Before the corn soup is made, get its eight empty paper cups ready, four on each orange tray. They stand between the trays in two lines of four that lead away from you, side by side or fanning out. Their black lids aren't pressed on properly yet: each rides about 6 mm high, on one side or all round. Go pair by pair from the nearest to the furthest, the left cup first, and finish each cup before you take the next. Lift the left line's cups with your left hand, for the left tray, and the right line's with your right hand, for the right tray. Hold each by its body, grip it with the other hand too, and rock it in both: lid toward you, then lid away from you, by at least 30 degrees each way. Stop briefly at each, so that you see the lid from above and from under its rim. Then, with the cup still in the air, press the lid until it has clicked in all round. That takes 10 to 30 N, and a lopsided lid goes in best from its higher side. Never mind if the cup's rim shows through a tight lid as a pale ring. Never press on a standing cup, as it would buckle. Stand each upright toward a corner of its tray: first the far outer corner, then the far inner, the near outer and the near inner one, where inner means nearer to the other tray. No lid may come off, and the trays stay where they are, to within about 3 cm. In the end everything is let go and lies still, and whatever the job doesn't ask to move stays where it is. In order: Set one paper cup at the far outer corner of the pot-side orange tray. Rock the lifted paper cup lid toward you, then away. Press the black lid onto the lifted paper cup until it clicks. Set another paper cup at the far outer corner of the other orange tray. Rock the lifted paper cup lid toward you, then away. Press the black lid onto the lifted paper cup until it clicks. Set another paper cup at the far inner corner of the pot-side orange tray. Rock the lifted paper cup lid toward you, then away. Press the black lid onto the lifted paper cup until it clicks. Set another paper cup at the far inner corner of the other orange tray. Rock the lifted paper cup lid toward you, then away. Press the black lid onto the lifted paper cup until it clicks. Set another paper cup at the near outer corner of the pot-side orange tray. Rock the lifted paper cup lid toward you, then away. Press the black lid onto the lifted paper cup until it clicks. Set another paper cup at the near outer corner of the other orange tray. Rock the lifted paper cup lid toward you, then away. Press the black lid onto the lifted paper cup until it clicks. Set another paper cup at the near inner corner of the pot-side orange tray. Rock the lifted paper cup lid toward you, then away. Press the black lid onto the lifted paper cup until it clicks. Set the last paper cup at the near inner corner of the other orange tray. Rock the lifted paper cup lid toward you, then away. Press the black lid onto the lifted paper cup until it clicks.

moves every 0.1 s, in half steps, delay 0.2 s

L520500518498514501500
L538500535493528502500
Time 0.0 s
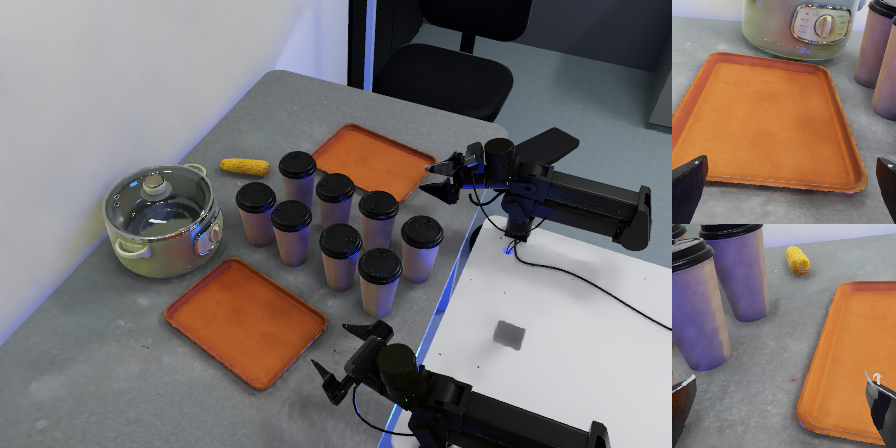C546 R553749531405523523527520594089 L497749415429523566565485575089

L552502545491536504500
L552500545490538506500
L550500545490538506500
L550498545490538506500
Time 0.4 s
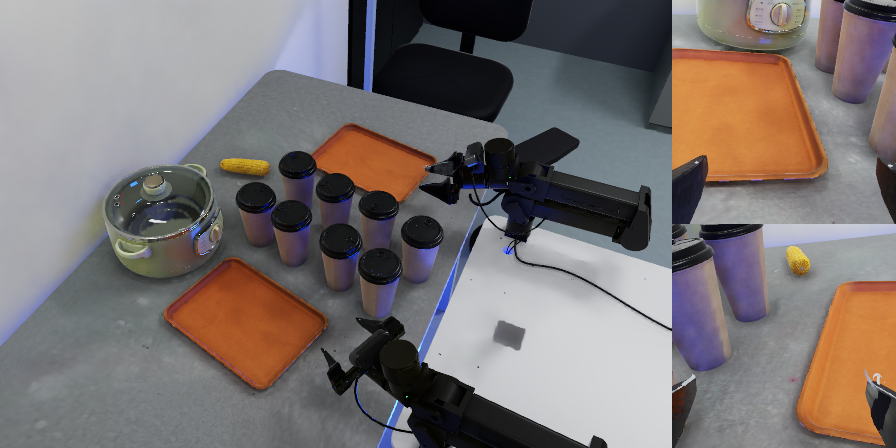C546 R553749531405523523527520594089 L505750422443525578578488561089

L552496545492538508500
L550494545492536508500
L547494542492534508500
L538492535494528509500
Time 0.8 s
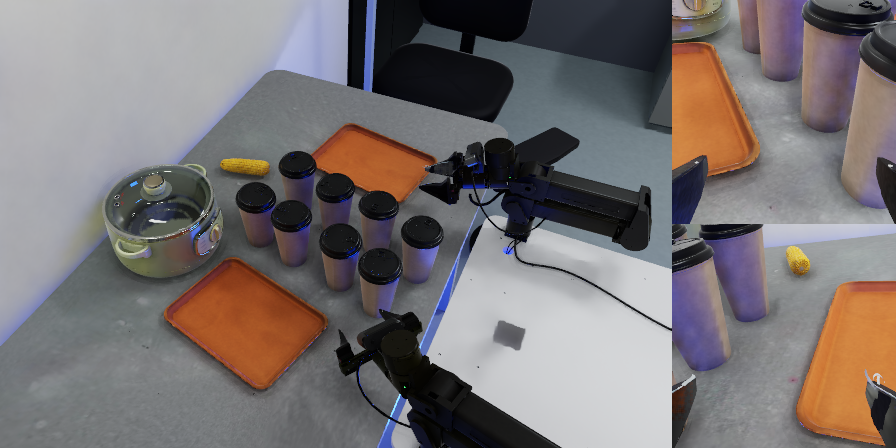C546 R553749531405523523527520594089 L514751429461529587590492543089

L529492529496522507500
L514492516498514506500
L510490515500510506500
L514492516501512504500
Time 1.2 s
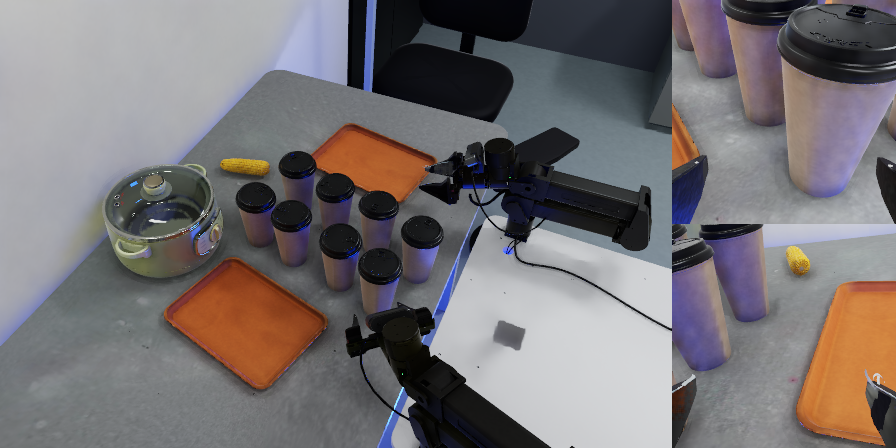C546 R553749531405523523527520594089 L521751435476533591596496527089

L514492516499512504500
L513492514499510504500
L513492514499510504500
L511494511499510504500
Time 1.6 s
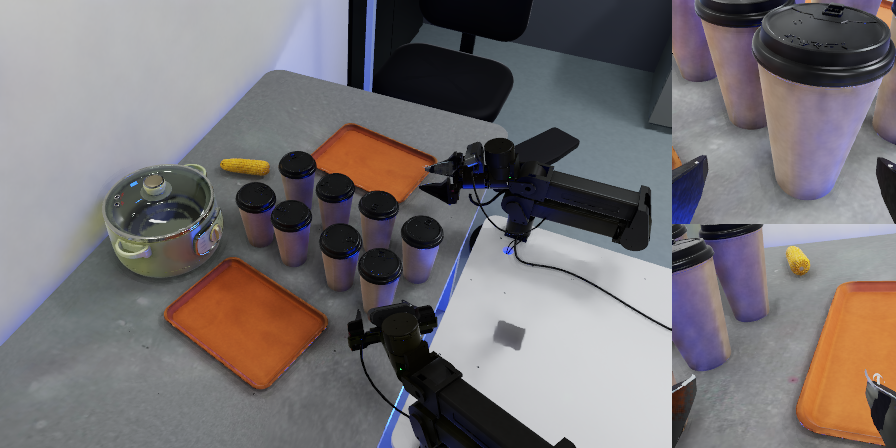C546 R553749531405523523527520594089 L523751437481534592598497521089

L511494511501510504500
L509494511501508504500
L504492507
L501492504
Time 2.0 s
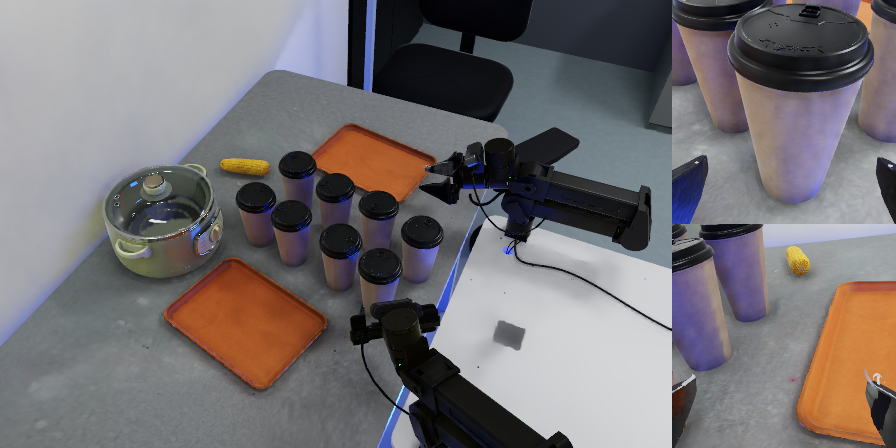C546 R553749531405523523527520594089 L526751439486535593599498516089

L499494502
L498496501
L498494501
L498496501
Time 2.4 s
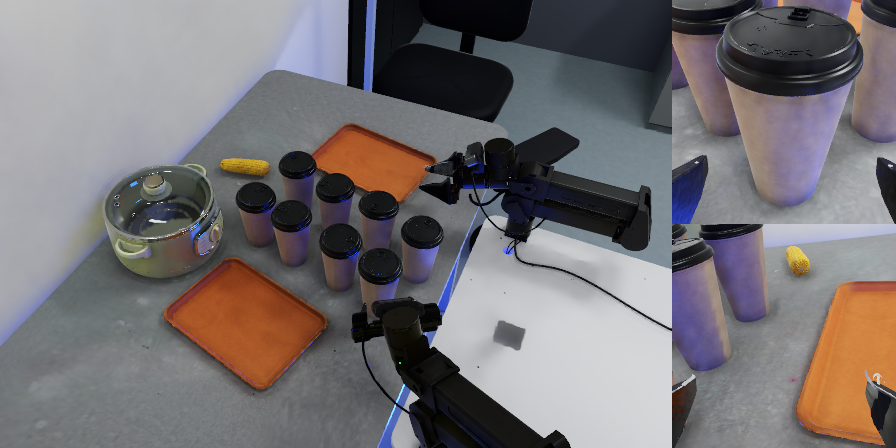C546 R553749531405523523527520594089 L526751440487535593599498514089

hold
hold
hold
R499472498502492501500 L498514516
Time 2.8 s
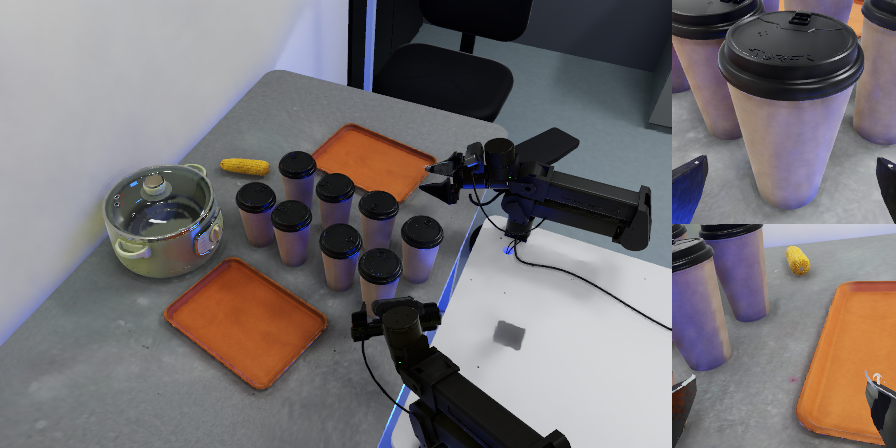C546 R553749531405523523527520594089 L526750440487534593599499514089

R497444497504482499500 L495528534
R489428487504474499500 L492534544
R484428477506470502500 L489528547
R477434471506472502500 L489524547506498502500
R471436469506472500500 L489524547508498500500
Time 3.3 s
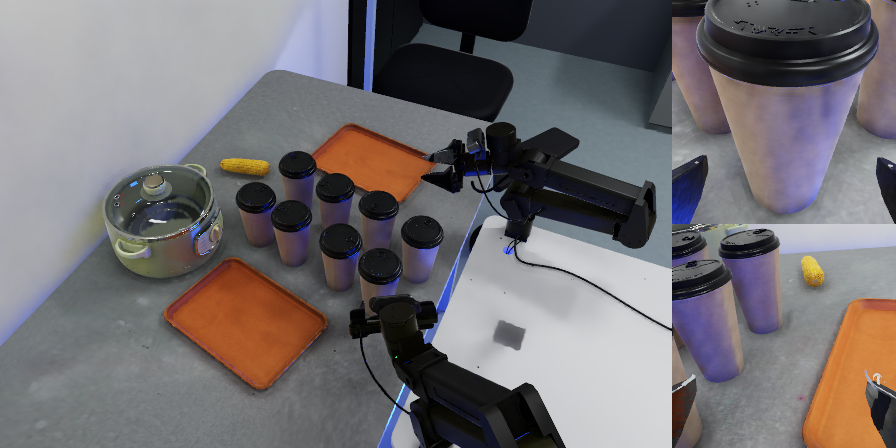C546 R552739530404524514519518597089 L526757446488537592599499513089

R469444469506474500500 L490518543508498500500
R469452469506474500500 L490510543508500502500
R471462469506474500500 L493502533
R474466472506474502500 L496502522
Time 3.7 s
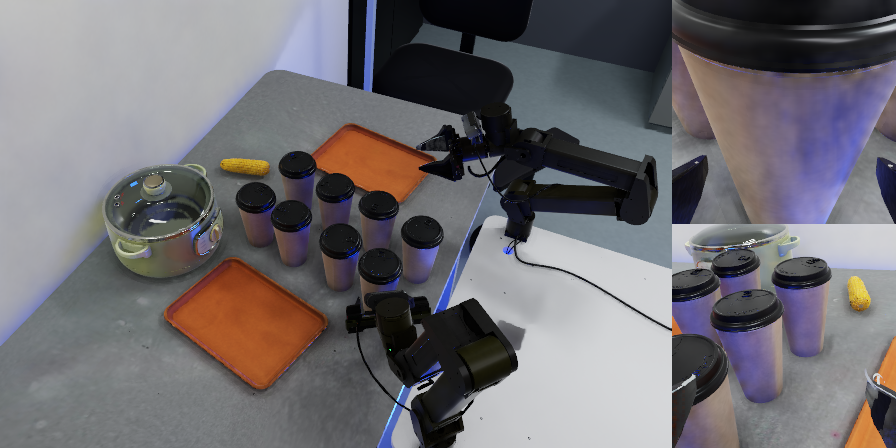C546 R547727525403524497501515599089 L523763455487536592599499514089

R474470472504474501500 L499502510
R474470472504474501500 L501504504
R472472472506474500500 L502504501499498498460
R473474470506474500500 L501504498499498498460
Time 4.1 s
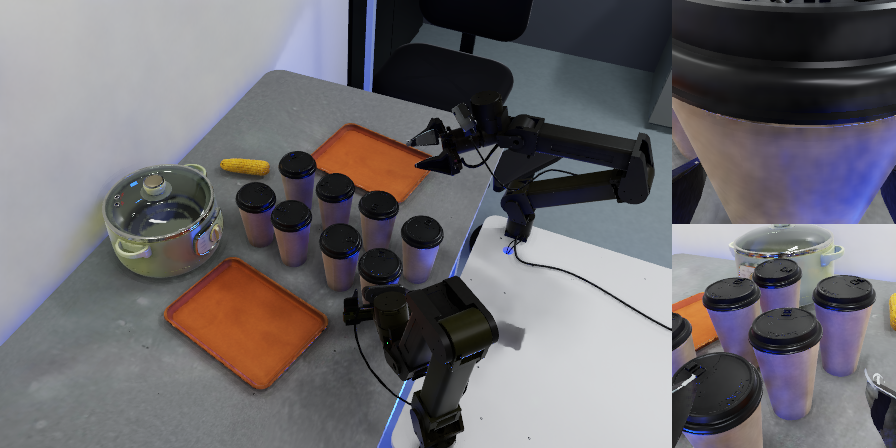C546 R542721520405525483485513598089 L523763458487534593599500513089

R473476470506474500500 L501504498499498498460
R475478470504474499500 L501506496499500498460
R475478470504474499500 L501492496499500498460
R473480470504474499500 L503476497499500498460
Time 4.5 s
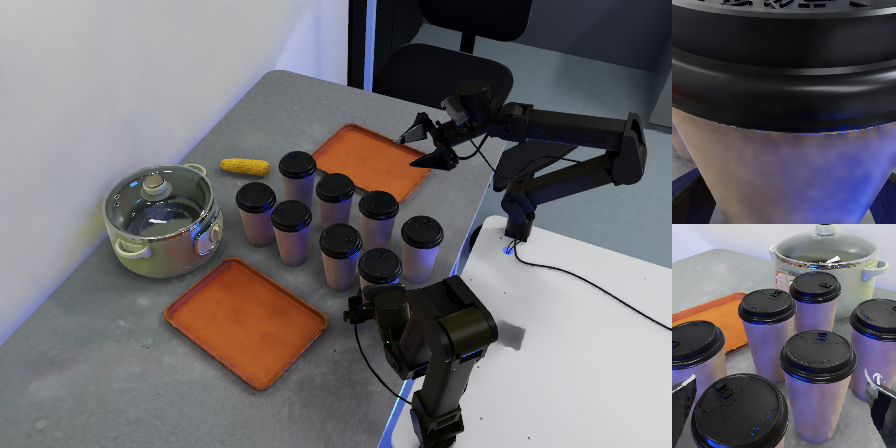C546 R537717516408525471472509596089 L523763459487534593599500514072

R476484473502478499500 L502452499
R482488476502482499500 L502440499
R485488479502482499500 L501434496
R490492485502486499500 L502462494493500496490
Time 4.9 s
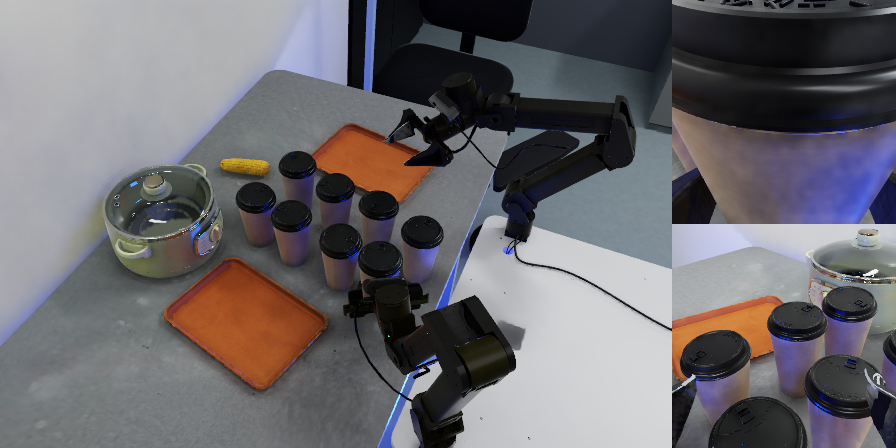C546 R532713511413527458458507591089 L523753459487532594599500514071

R490494485502486499500 L503462497495500496490
R486492482502486499500 L503448497
R483488479502484499500 L500424500
R490492485501488498500 L501450498
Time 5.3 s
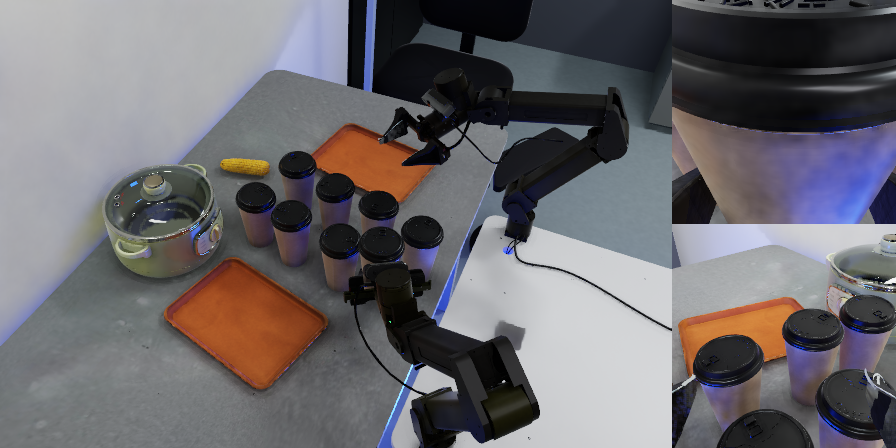C546 R530711508417528452451505587089 L523742458487533593599499514071

R490494485501488498500 L500456500494506498490
R486492482501484498500 L496444505494512498490
R485490479501482498500 L497424510500518500490
R490494485501486498500 L501452504500514500490
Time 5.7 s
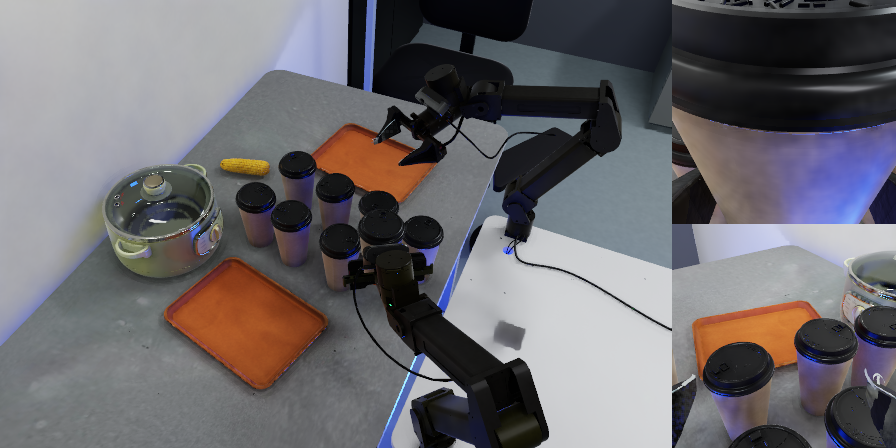C546 R527709506421529446445504583089 L522730459489534593599499512071

R486492482502484499500 L491464518498518499490
R482488476502480499500 L478460535498524499490
R485492479501484498500 L483462531499522502490
R485492479501482496500 L482476535499526502490
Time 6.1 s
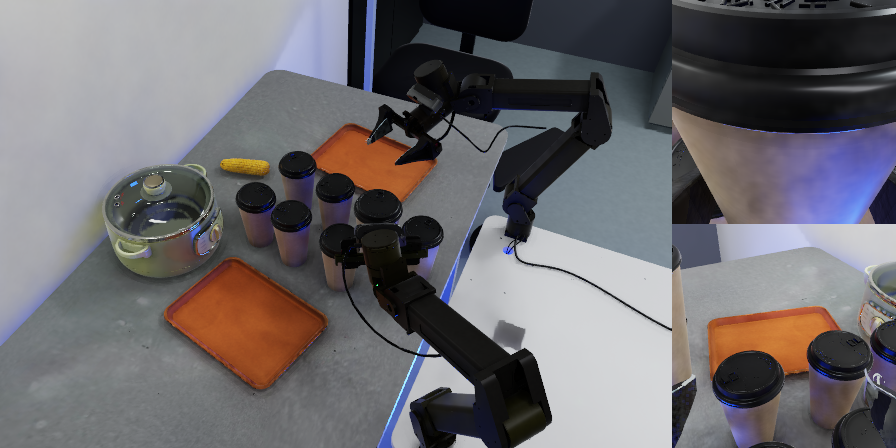C546 R524707503426530440438503579089 L520722462497535594600498504071

R480486476503478497500 L471486544500528500490
R479486471503476497500 L465490551502530501490
R482490474503478497500 L474492543502528501490
R487494478501482498500 L482492535501524502490
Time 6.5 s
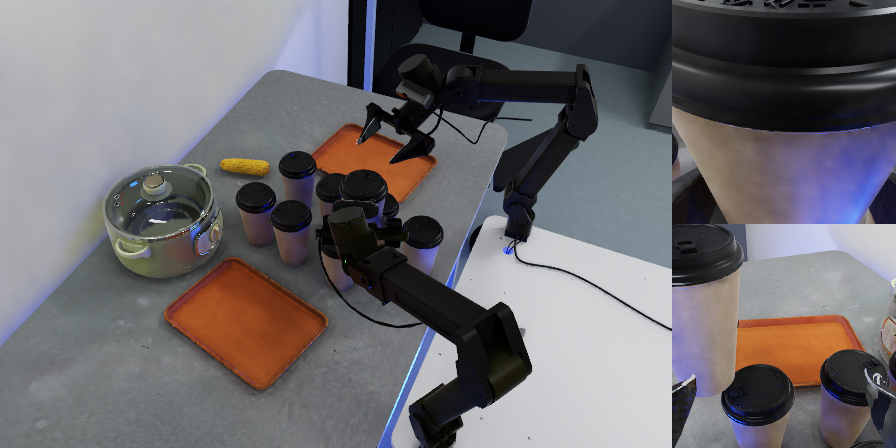C546 R520703499434532432428502570088 L512718471513535593599497488071

R494498486501488498500 L492496521502516501490
R495498488499490498500 L494498515500512500490
R493498488499490498500 L491496516500512500490
R493498488499490498500 L489496518500512500490
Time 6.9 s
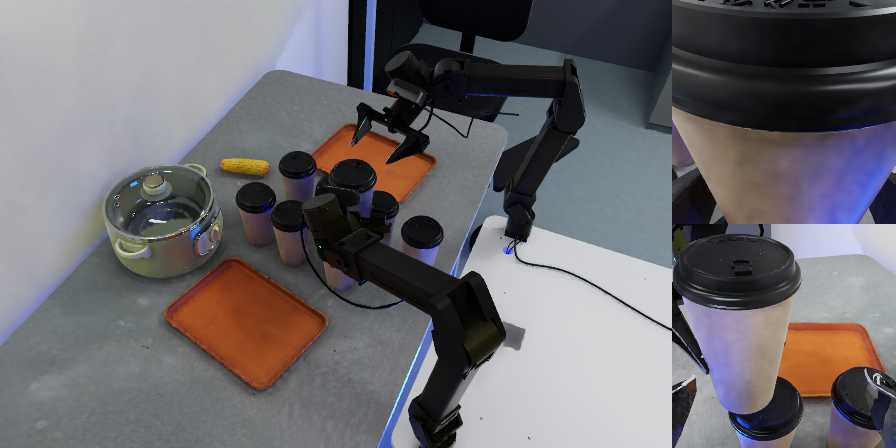C546 R518701497439533428424501565088 L509717476521535591598498478071

R494500490499492496500 L492500512500512500490
R494500490501492498500 L495498511502510501490
R494500490499492498500 L495498511502510501490
R496500491499492498500 L495498511501508498490
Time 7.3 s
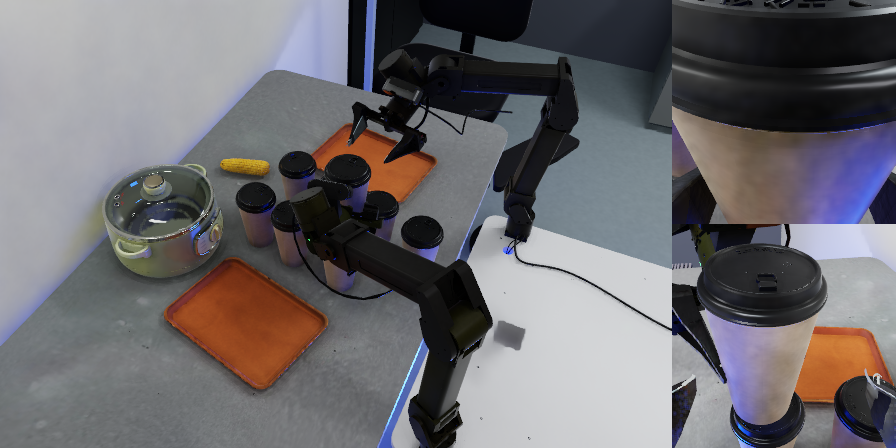C546 R516700495442534426421501562088 L507717479526535590596498473071

R496500491499492498500 L495498511501508498490
R498502493499494498500 L498500506501506498490
R499504496
R501504496
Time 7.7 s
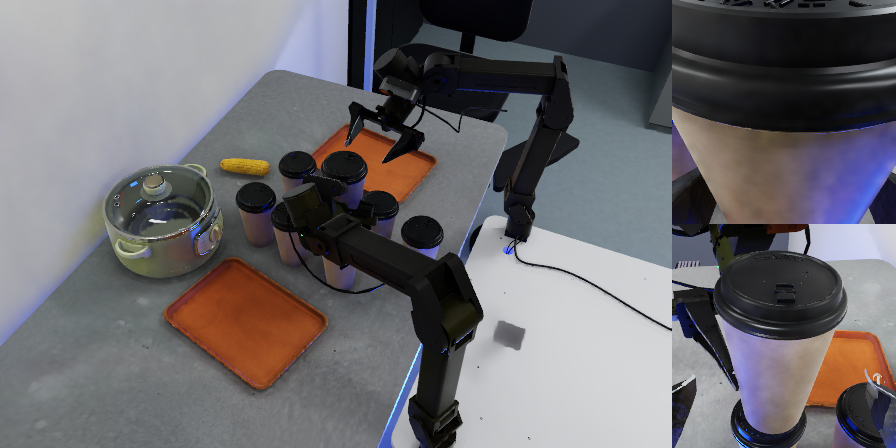C546 R515700494444534424419500559088 L505717482529535589595498470071

R501504496
R499504496
R499504498
R501502498
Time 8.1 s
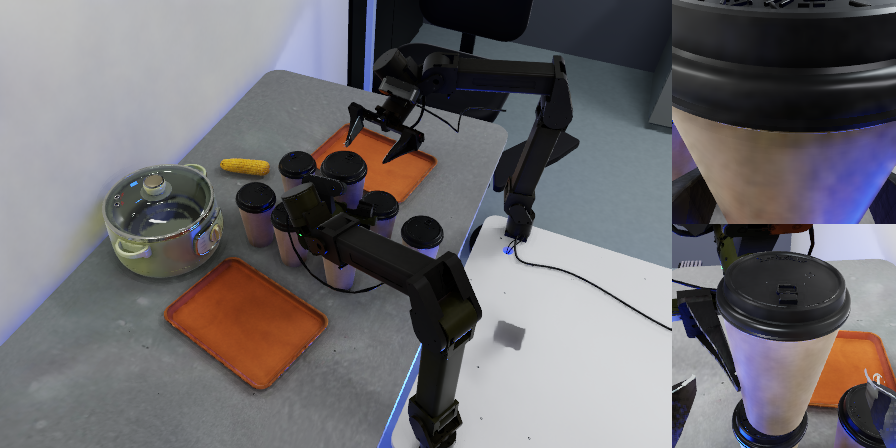C546 R515700494445534423419501558088 L505717482530535589595498469071

hold
hold
R483510479
R468522458
R457530451
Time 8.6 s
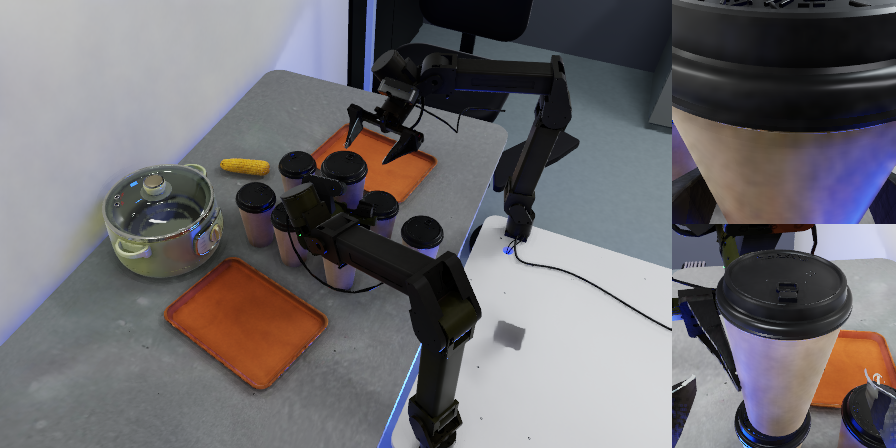C546 R515700492447534422418501557088 L506717482531534589595498468071

R457526459
R467518470
R471514478
R476512481
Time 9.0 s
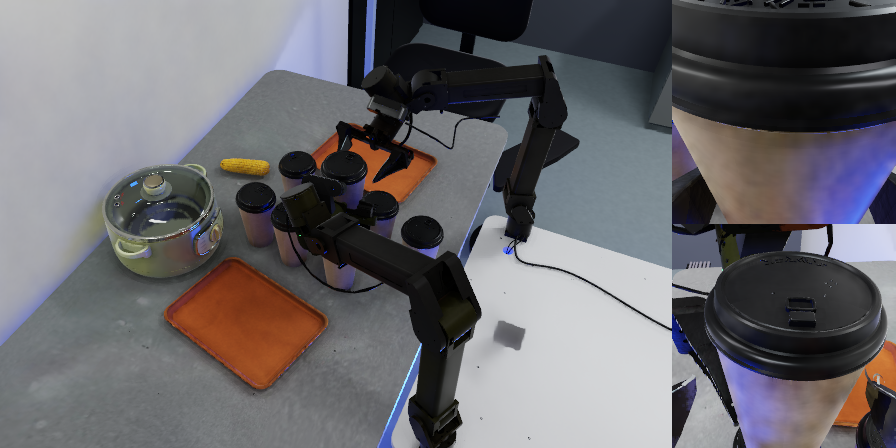C546 R509705484448534422417501556088 L506717482531534589595498468071

R479512484
R482508489
R484508491
R486506496
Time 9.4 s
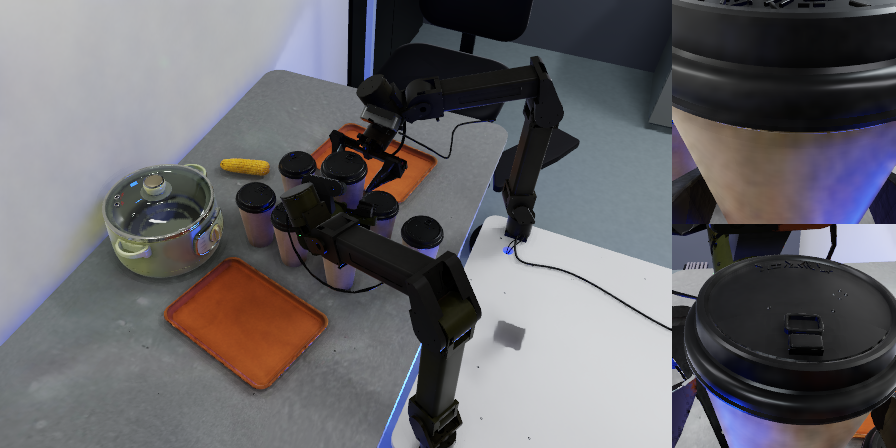C546 R506707480447534422417501556088 L506717482531534589595498468071

R490504499
R493502502500504500460
R493500502500504500460
R498502501501502498460
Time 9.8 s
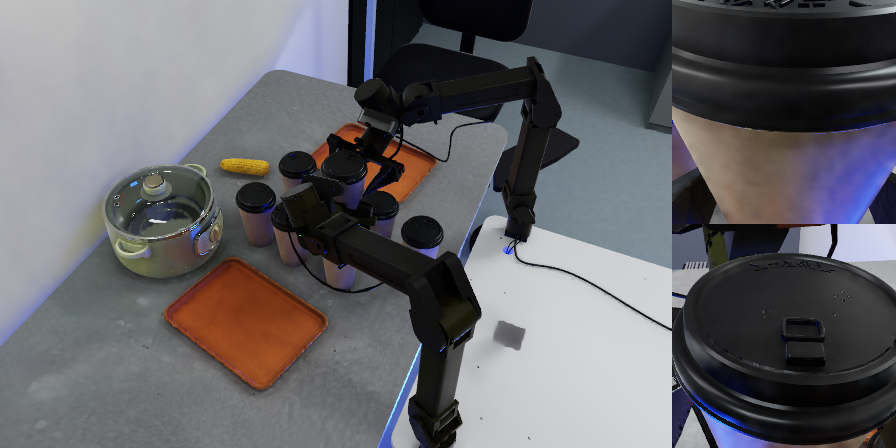C546 R505707479447534422418501557084 L506717482531534589595498468071

R498502501501502498460
R498502501501502498460
R498502499504502507490 L496500501504500509490
R500502500510502517490 L495500503509500519490
